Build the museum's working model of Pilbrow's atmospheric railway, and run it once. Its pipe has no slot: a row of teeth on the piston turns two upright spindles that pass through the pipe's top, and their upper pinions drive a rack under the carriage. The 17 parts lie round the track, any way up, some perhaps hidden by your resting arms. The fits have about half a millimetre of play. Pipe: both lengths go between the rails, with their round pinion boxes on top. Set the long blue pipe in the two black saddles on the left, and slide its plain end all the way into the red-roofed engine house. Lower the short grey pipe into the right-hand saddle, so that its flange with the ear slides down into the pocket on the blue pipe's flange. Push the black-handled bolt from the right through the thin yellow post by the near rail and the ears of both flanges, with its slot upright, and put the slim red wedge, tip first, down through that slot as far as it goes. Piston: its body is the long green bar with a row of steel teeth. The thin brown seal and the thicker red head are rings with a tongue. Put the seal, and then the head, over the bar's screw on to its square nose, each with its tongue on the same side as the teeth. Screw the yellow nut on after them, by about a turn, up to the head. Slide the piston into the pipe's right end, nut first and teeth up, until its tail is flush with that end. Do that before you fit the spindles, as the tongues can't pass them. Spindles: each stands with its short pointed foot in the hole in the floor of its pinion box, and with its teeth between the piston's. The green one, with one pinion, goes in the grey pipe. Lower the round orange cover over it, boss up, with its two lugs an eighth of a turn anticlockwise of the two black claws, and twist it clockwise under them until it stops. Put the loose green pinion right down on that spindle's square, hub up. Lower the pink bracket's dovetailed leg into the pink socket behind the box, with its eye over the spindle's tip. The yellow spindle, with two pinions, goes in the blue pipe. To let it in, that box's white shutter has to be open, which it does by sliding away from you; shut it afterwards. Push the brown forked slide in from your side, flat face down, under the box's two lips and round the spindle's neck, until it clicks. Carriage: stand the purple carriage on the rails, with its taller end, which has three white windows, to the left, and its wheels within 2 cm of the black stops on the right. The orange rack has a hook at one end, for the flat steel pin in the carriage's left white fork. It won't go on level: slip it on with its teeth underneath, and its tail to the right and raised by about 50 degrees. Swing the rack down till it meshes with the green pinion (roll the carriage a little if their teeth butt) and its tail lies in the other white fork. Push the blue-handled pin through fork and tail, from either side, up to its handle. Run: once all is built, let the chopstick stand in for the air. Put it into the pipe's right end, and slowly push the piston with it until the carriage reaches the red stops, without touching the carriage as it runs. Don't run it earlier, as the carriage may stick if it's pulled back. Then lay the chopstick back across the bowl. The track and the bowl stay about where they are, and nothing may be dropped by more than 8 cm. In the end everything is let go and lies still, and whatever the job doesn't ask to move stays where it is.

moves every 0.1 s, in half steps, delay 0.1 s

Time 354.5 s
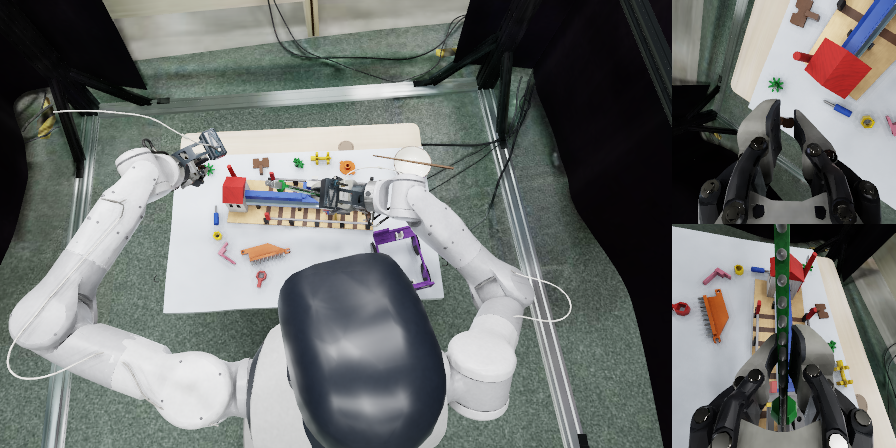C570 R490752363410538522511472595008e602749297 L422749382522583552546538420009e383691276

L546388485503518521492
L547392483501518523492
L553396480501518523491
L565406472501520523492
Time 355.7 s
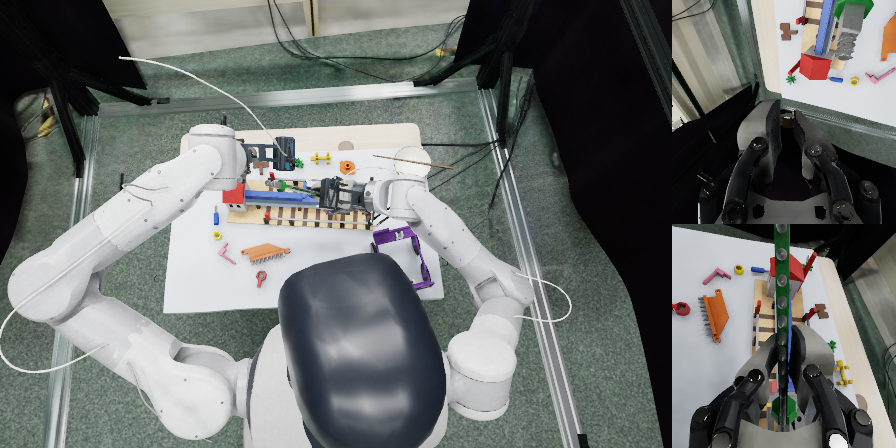C570 R490752363410538522511472595008e602749297 L457714364502589545499545411009e395669288

L529502488499506507492
L530504487499506507492e526460501
L532504485498506506492e528452498
L522500490499504507492
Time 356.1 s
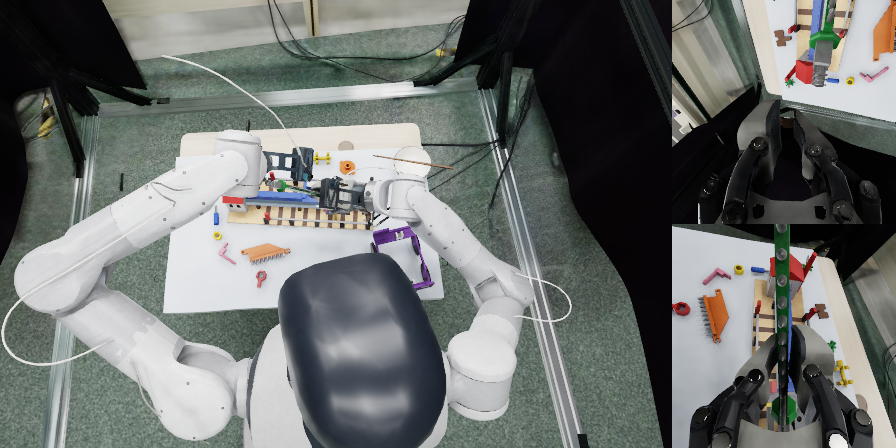C570 R490752363410538522511472595008e602749297 L465715361499590543493543410009e400664291

L515500495
L513504498
L508508499e516468491
L510510501e521462489
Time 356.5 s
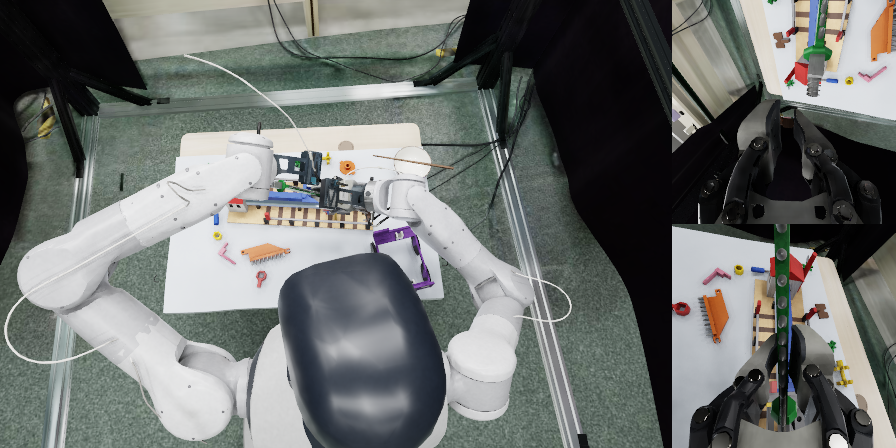C570 R490752363410538522511472595008e602749297 L468716360498590543491542410009e403660291

L504506501
L507508501
L507506501
L504506498e511484497
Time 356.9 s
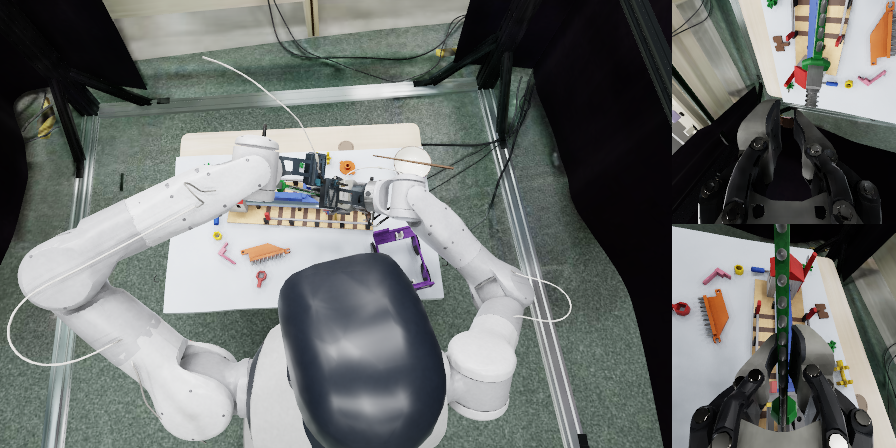C570 R490752363410538522511472595008e602749297 L469717360497590543490543410009e406656290

L501502499e508484494
hold
hold
hold
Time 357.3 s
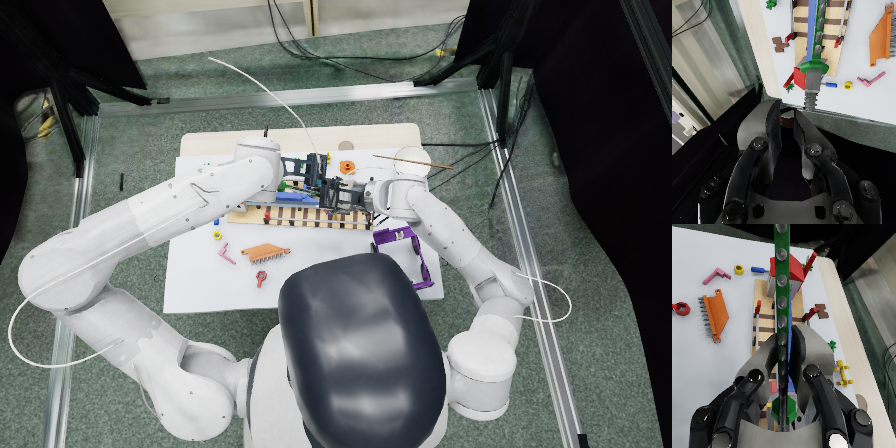C570 R490752363410538522511472595008e602749297 L470718360497590543490543410009e407654290

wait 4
L500506494
L499510489
L497512489
L497510489
L498510487e501488487
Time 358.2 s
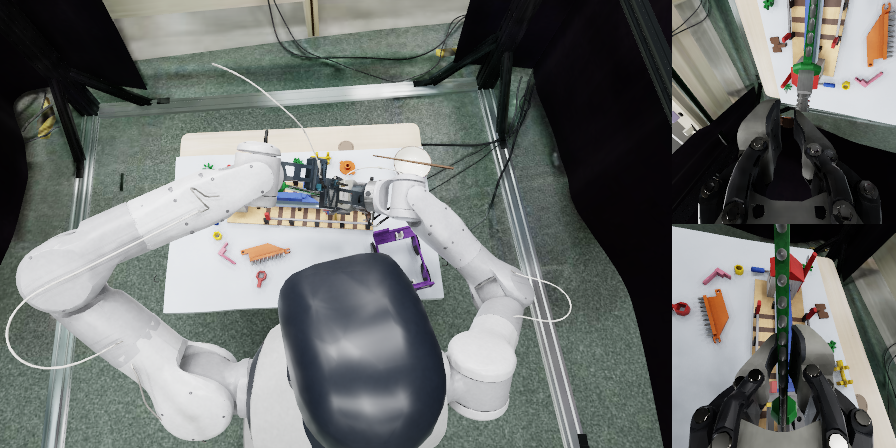C570 R490752363410538522511472595008e602749297 L470719358497590543490543410009e406654289

L499510489e501486487
L497506492
L498504496
hold
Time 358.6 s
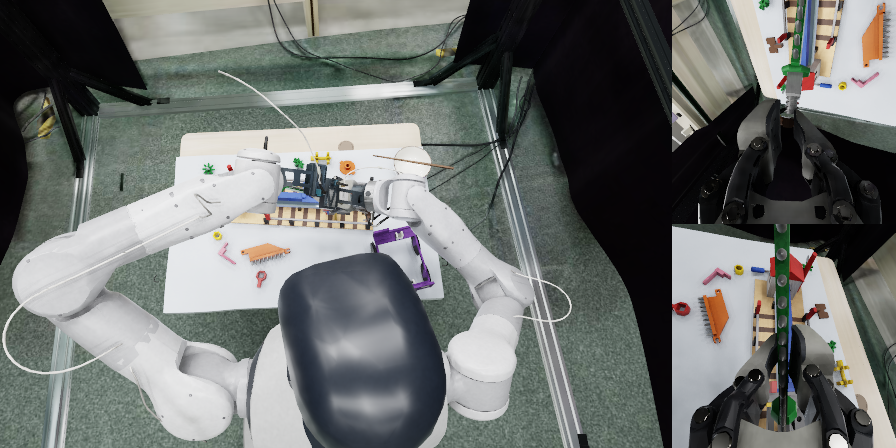C570 R490752363410538522511472595008e602749297 L470721356497590543490542410009e406652288

hold
hold
L500500500490502499492
L499500499482500500492
L497500503480498501492
